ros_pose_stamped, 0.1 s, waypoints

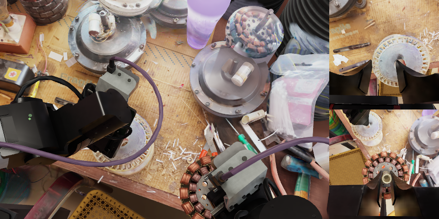R 218 -68 215, 44 67 -60, 84 -53 2, 15. L 267 165 94, 52 -9 -85, -20 -98 -2, 54. Camera 153 -3 748, 28 11 -95, 35 -94 0
right_pose: {position: {x: 0.2176, y: -0.0678, z: 0.2150}, orientation: {x: -0.782, y: -0.435, z: -0.395, w: 0.208}}
right_gripper: {position: 0.0153}
left_pose: {position: {x: 0.2668, y: 0.1650, z: 0.0943}, orientation: {x: 0.956, y: -0.101, z: 0.275, w: 0.020}}
left_gripper: {position: 0.0539}

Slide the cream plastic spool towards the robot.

right_pose: {position: {x: 0.2208, y: -0.0628, z: 0.2217}, orientation: {x: -0.773, y: -0.433, z: -0.409, w: 0.218}}
right_gripper: {position: 0.0000}
left_pose: {position: {x: 0.2557, y: 0.1715, z: 0.0934}, orientation: {x: 0.957, y: -0.092, z: 0.275, w: 0.017}}
left_gripper: {position: 0.0131}
